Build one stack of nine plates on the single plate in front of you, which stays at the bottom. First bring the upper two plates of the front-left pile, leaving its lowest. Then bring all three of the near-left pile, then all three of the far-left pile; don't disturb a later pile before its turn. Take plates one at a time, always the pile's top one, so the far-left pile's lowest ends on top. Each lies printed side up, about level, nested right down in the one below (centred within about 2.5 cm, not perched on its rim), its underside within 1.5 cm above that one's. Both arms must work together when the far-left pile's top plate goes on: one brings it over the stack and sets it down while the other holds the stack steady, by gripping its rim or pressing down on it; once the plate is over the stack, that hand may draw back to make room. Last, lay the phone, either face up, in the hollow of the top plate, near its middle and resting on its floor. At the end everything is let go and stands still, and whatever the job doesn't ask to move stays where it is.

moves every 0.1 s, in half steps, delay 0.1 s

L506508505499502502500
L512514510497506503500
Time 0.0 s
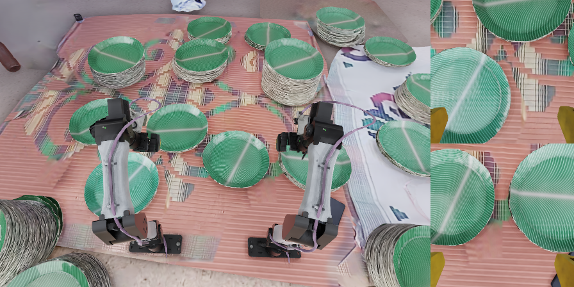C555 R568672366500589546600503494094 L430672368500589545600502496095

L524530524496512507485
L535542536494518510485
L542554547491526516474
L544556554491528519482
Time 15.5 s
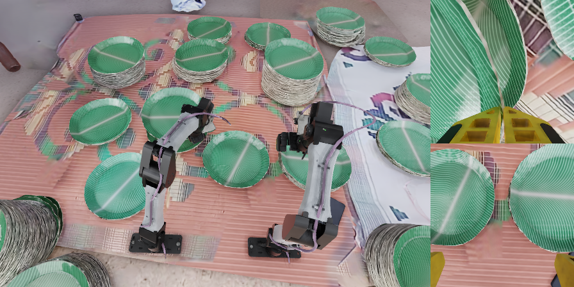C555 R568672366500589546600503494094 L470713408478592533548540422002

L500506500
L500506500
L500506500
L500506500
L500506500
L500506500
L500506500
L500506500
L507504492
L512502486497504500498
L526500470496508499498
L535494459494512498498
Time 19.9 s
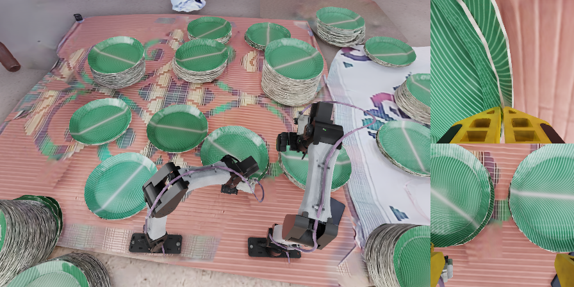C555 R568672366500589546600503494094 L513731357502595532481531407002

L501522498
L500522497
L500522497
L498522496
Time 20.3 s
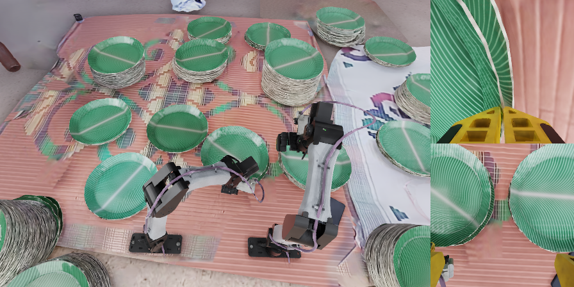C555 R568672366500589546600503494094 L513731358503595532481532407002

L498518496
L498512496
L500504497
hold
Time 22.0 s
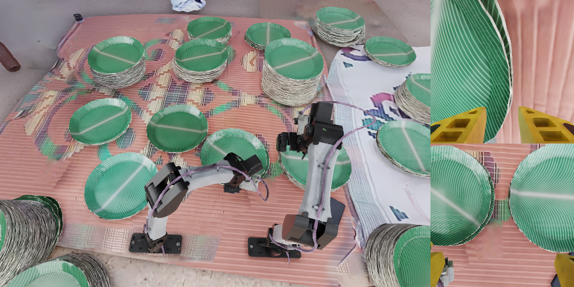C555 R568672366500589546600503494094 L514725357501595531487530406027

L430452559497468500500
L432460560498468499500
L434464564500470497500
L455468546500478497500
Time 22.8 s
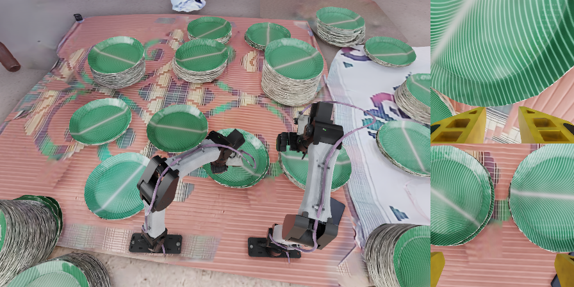C555 R568672366500589546600503494094 L497717375493595529516530406027

L454494550497476500500
L453494552497476500500
L445492563497472497500
L453492552498478499500
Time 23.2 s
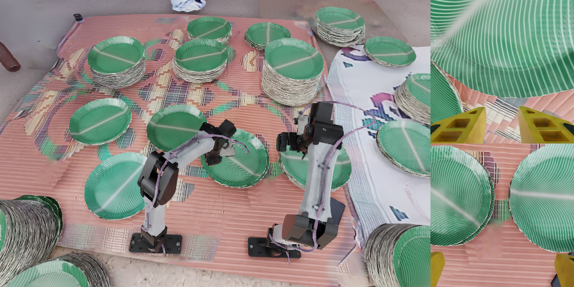C555 R568672366500589546600503494094 L490717383490596527529529409027

L454494550497478500500
L454498550497478500500
L448500560496476499500
L451500547497480500500
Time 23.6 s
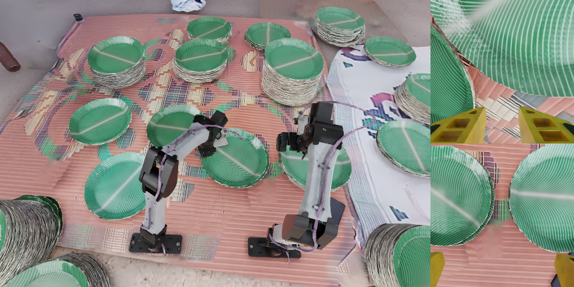C555 R568672366500589546600503494094 L483717392487596526540529413027

L456506541497484500500
L467510532497490500500
L471512533498490499500
L470512532498490499500
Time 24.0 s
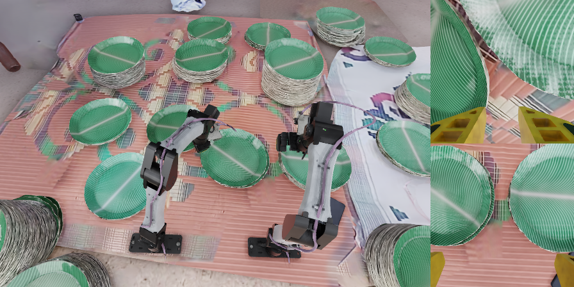C555 R568672366500589546600503494094 L476719399485596523548527417027

L475506529498492499500
L483506525
L490508521
L491510516
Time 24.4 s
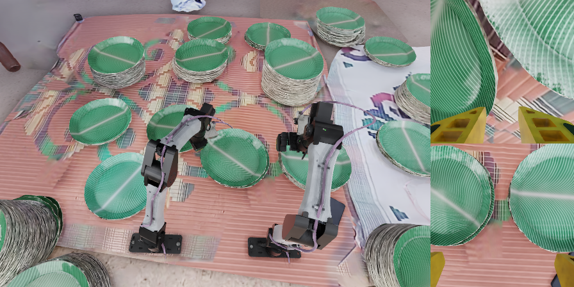C555 R568672366500589546600503494094 L473721402484596522551527418027

L488512516
L488516516
L487518515
L488516511
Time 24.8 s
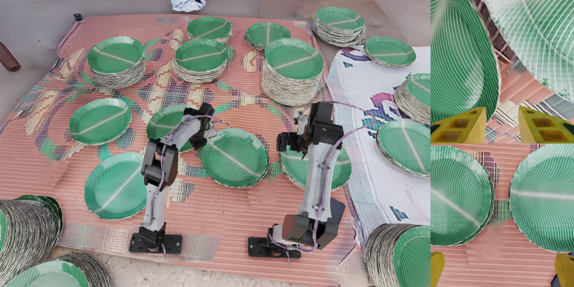C555 R568672366500589546600503494094 L473722404485596523552527419027

L489514506
L490512505
L492510503
L493510502
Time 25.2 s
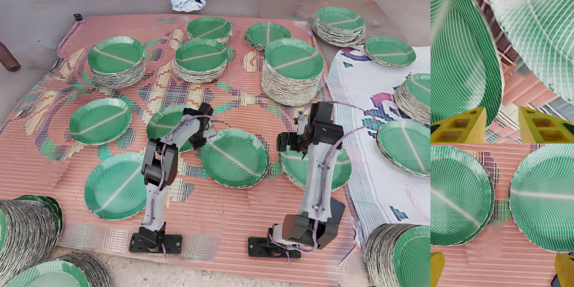C555 R568672366500589546600503494094 L472723405485596523552527419027

L496506499
hold
hold
hold
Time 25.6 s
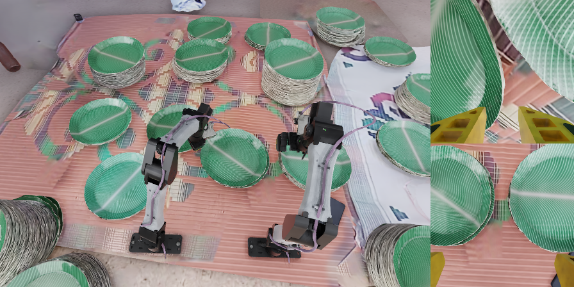C555 R568672366500589546600503494094 L471724405485596522551526418027

hold
L499512504
L499526507
L496538510
L498542511
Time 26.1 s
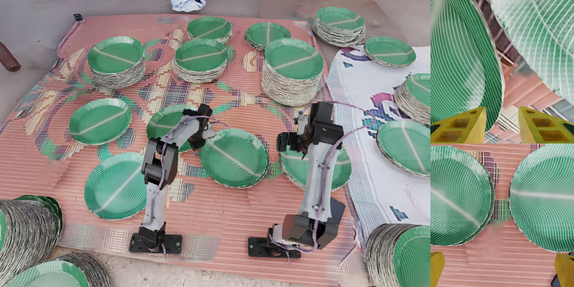C555 R568672366500589546600503494094 L471727405485596521551526418027

L498536511
L499526513
L501520511
L499518510
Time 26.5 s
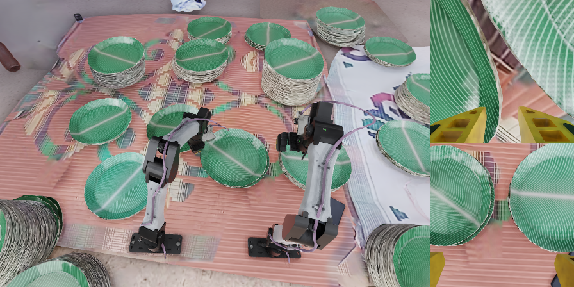C555 R568672366500589546600503494094 L470732406485596521551526418027

L499518507
L499516507
L500514506
L499512504
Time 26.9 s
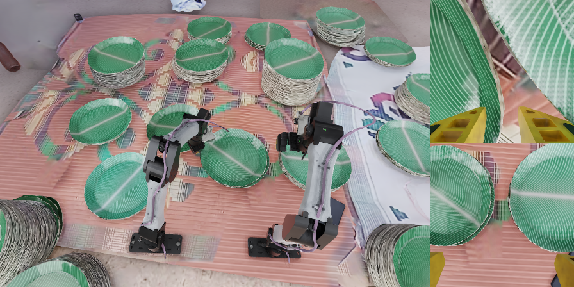C555 R568672366500589546600503494094 L470734407485596522551526418027

L500512503
L499510502
L499508502
L500504500
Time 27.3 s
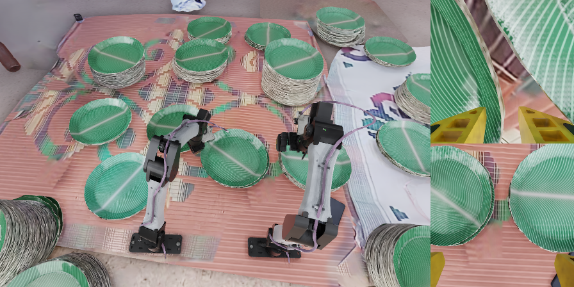C555 R568672366500589546600503494094 L470736407485596522551527418027

hold
hold
hold
hold
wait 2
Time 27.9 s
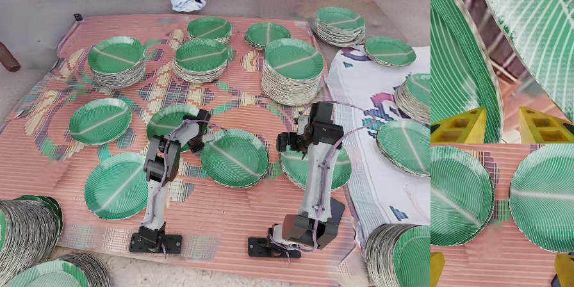C555 R568672366500589546600503494094 L470736407485596522551526418027

L502500501503500500472
L500498500503500500472
L500498500502498501490
hold
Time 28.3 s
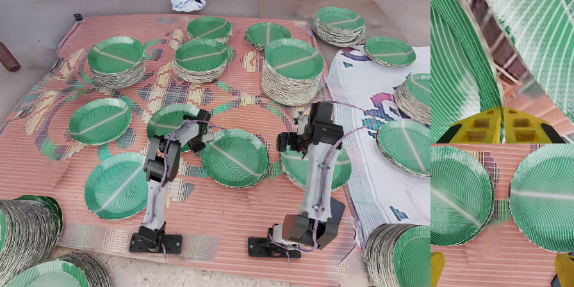C555 R568672366500589546600503494094 L470736407485596522551527418003

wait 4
L498486499
L498474499
L498454499
L501434498504500501498
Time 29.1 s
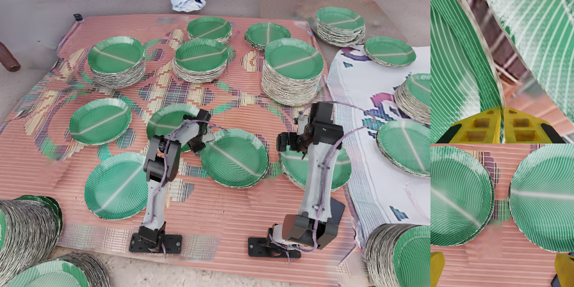C555 R568672366500589546600503494094 L470736407485596522551527418003

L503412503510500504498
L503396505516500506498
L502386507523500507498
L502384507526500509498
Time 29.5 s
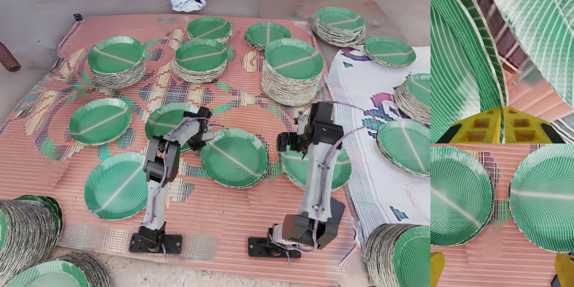C555 R568672366500589546600503494094 L470729407482596523550529418000

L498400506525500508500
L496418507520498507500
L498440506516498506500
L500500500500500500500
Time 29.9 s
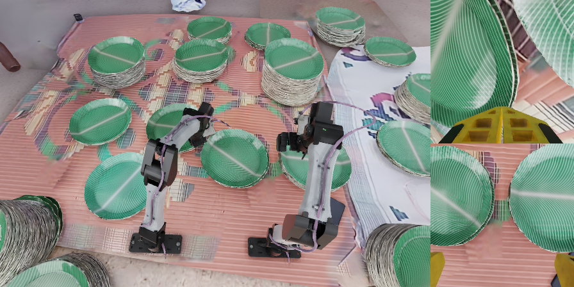C555 R568672366500589546600503494094 L470721407478593529549536421000

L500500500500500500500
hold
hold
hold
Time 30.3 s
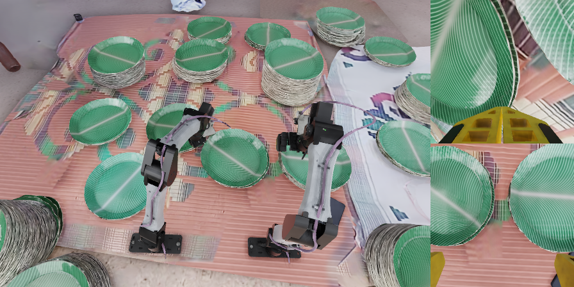C555 R568672366500589546600503494094 L470721406478593529549536421000

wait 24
L489496498497508500514
L476494495496514499507
L458492490491528498511
L439488484489538498505
L434484482489548498514
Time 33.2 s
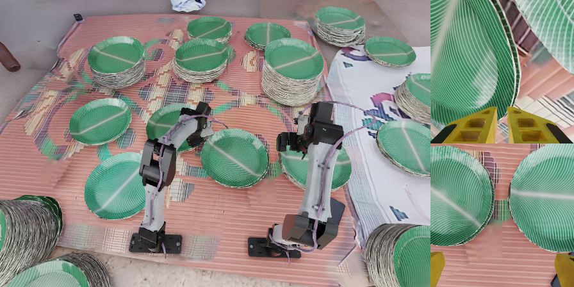C555 R568672366500589546600503494094 L465721406481595527542532415013

L441484483490554496510
L449490482491560495510
L452496482492562493505
L453500481494564495500
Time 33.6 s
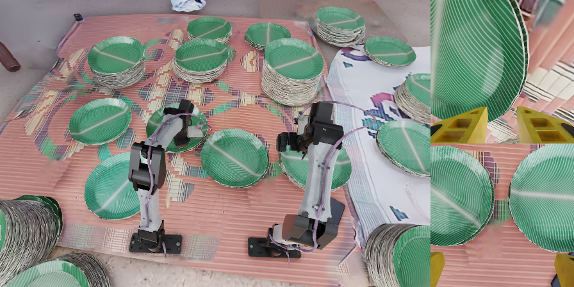C555 R568672366500589546600503494094 L454718404489596525522527406027

L452502482495564493500
L459506483498560493500
L465510485501554493500
L473512485502548494500
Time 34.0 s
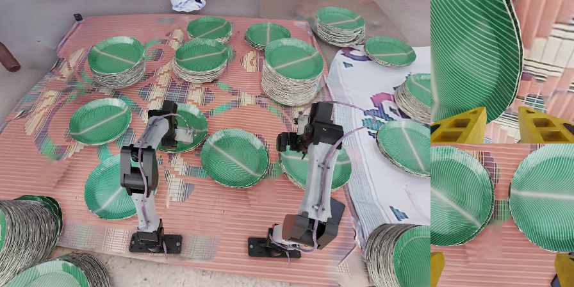C555 R568672366500589546600503494094 L446719403497597525502525403027

L486510488502538494500
L492510491502528494500
L497512492502520494500
L496514489501516496500
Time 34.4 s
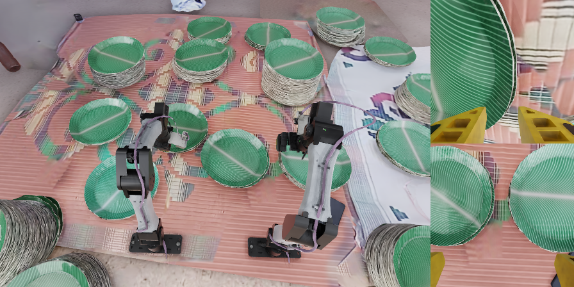C555 R568672366500589546600503494094 L442721402503597525486525404027

L495514490501512496500
L495514490503510497500
L494514489501510496500
L496512489501508496500
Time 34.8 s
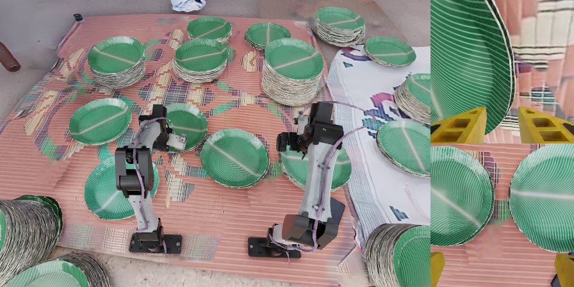C555 R568672366500589546600503494094 L441723402504597525482525405027

L498504490501506496500
L501502490
L504502490
L502502489
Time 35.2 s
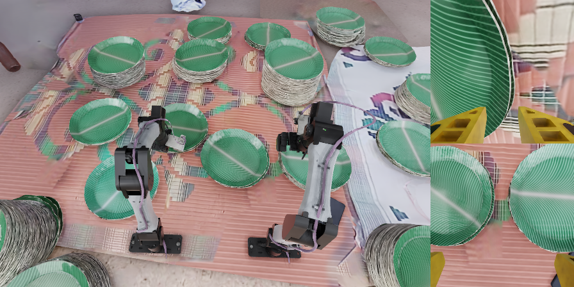C555 R568672366500589546600503494094 L440724402504597526481526405027

L502502489
L501500490
L502498494
hold
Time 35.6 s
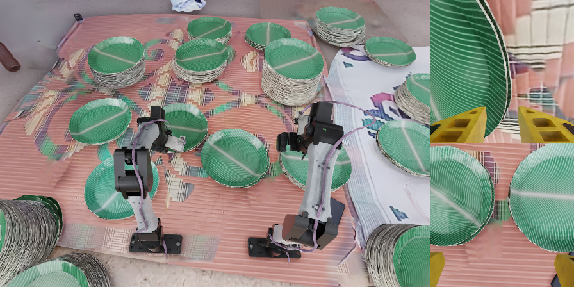C555 R568672366500589546600503494094 L440724401506596526480526406027

hold
hold
hold
L497516500
L497530500
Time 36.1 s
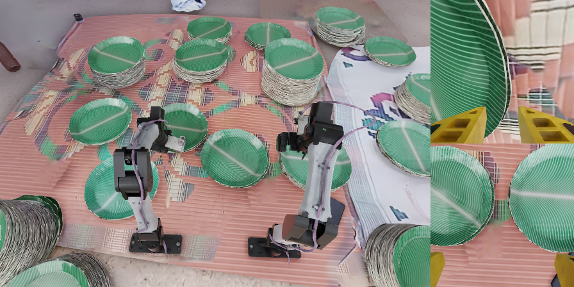C555 R568672366500589546600503494094 L441724400507596526480526406027

L497540503
L498540509
L498538514
L498538514
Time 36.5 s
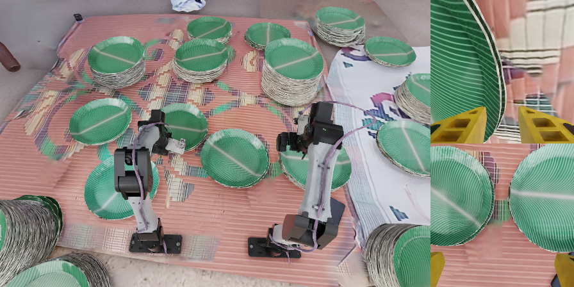C555 R568672366500589546600503494094 L440728400507596526480527406027

L498542511
L499544510
L499542507
L498538506
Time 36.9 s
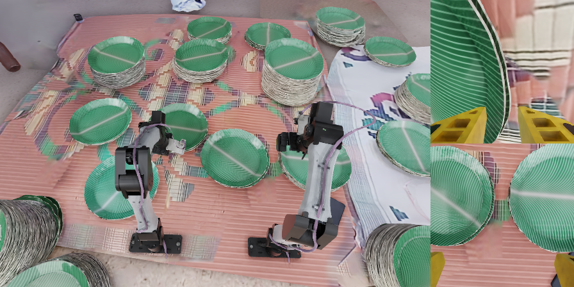C555 R568672366500589546600503494094 L440731401507596528480529406027

L499536504
L500536503
L499536502494498500500
L500534500494498500500
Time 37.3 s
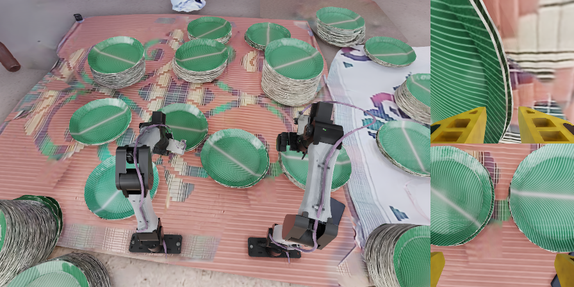C555 R568672366500589546600503494094 L440732402507596528480529406027

L500532500494498500500
L500530500494500500500
L500528500492500501500
L498528499492500501500
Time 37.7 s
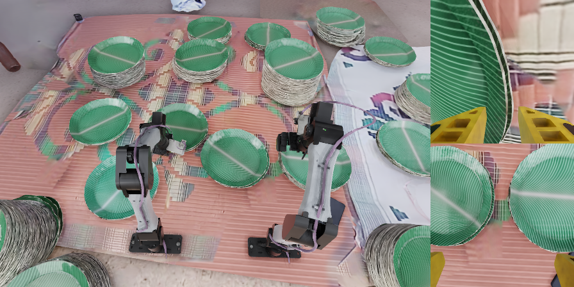C555 R568672366500589546600503494094 L440732402507596529480530407027

L498528499492498501500
L500518500
L500506503
L499498504
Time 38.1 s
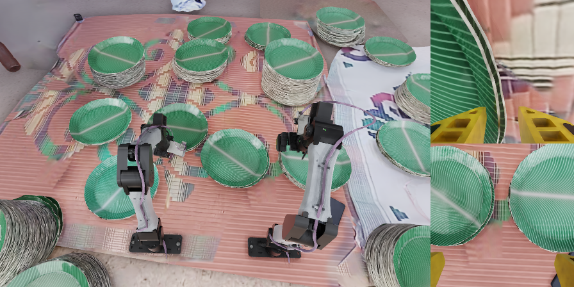C555 R568672366500589546600503494094 L440736402507597525480526405027

L499496504
L500496503
hold
hold
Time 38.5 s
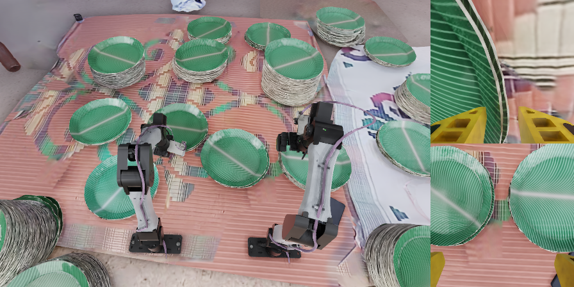C555 R568672366500589546600503494094 L440736402507596526480527406027

hold
hold
L497500500500500500472
L497500500502500501472
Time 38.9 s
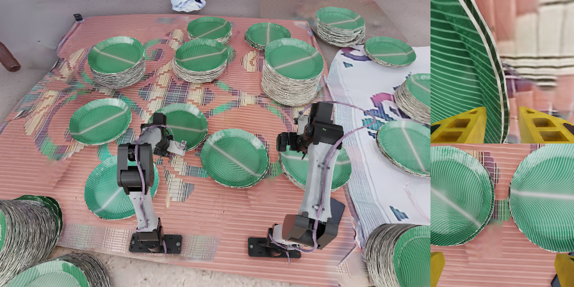C555 R568672366500589546600503494094 L440736402507596526481527406018

L500500500502500501491
hold
hold
hold
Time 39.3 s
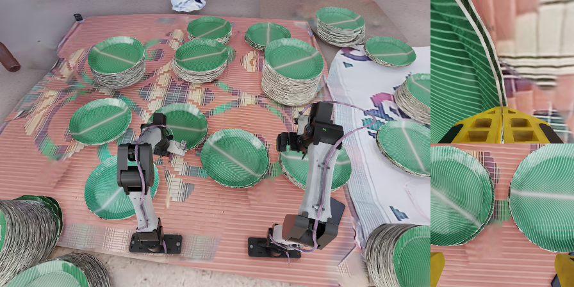C555 R568672366500589546600503494094 L440736402506596526481527406001

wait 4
L498502499500500500522
L500500497498500499522
L500502497498500499515
hold
hold
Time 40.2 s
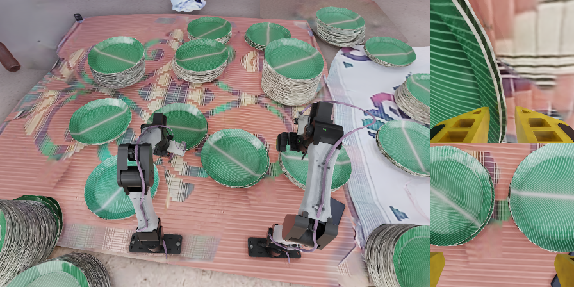C555 R568672366500589546600503494094 L440736402506596526481526406022

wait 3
L503500500500502500478
L503500500500502500478
L502500501500502500493
hold
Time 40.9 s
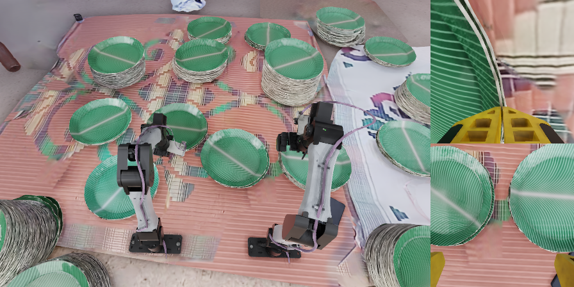C555 R568672366500589546600503494094 L440736402506596526481526406001

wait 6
L500488500
L500476500
L500456500501500498499
L502438501504500498499
L502418504513500498499
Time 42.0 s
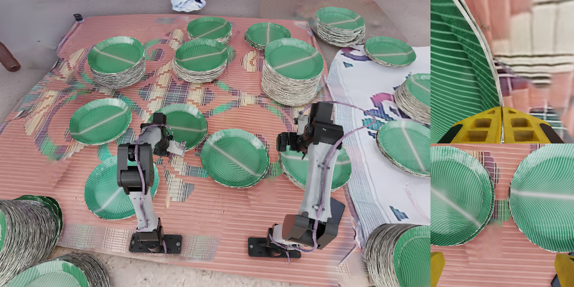C555 R568672366500589546600503494094 L440734401506597523480524405001

L502400504520500496499
L500394506525500495499
L501398508527500494499
L498418509524500494499
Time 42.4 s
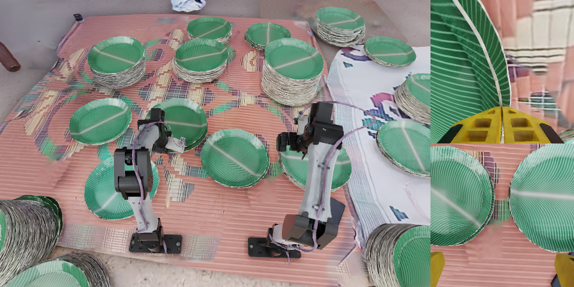C555 R568672366500589546600503494094 L441725401507596529480529407001

L498434509520500496499
L496450510515500497499
L498460509514500499499
L496464510511500499499
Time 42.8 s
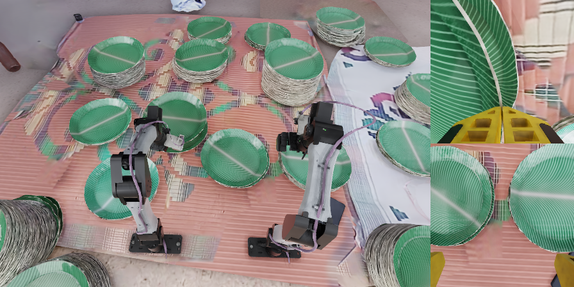C555 R568672366500589546600503494094 L441719401509594533481534408001

L496464510511500499499
L496464510511500499499
L496464510514498499499
L498468511511498499499
L499478510508500499499
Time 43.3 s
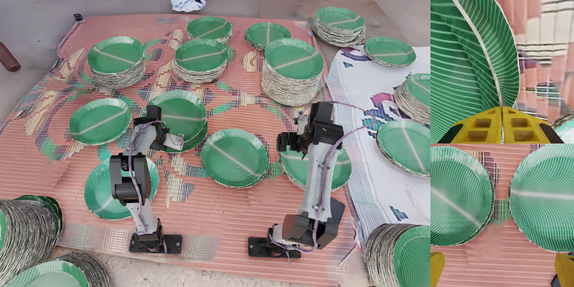C555 R568672366500589546600503494094 L440716401509593536481537409001

L499492510
L499502504
L499504502
hold
L502504501
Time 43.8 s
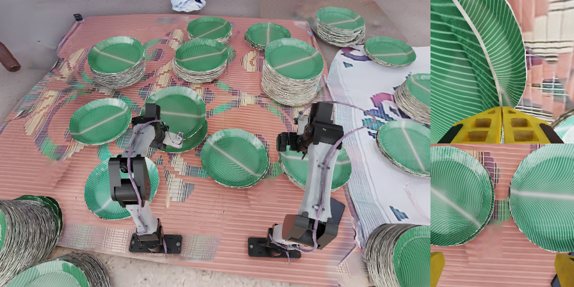C555 R568672366500589546600503494094 L440714402509592538481539410001

L500504500
L500504500
L501504498
L501504498
L500504500
L500504500
L508502494
L515498489
L532492478493500502499
L547488467489498504499
L563480452485498505499
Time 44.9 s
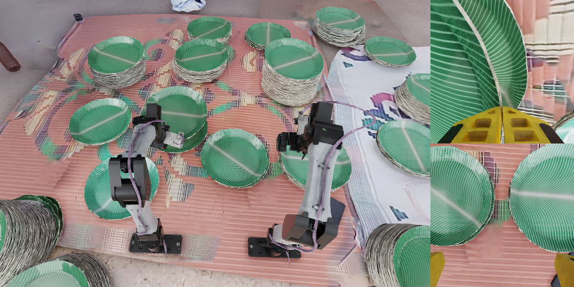C555 R568672366500589546600503494094 L443715402510592537480539410001

L567472444483494507499
L548468451488492508499
L546472450486490509499
L547478446484490510499
